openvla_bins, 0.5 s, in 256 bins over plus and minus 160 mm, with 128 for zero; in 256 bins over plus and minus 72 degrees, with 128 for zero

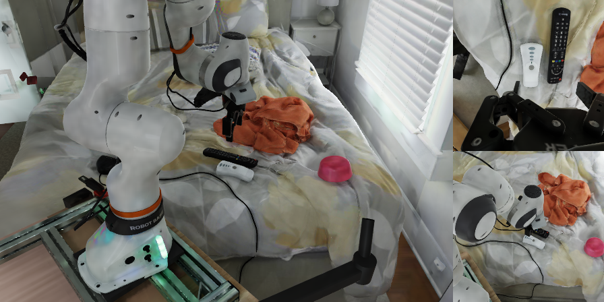R 26 -60 1255, 1 74 67, 35 -63 69, 88. Camera 825, 0 -84 -55

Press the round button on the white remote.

129 128 128 128 128 128 255
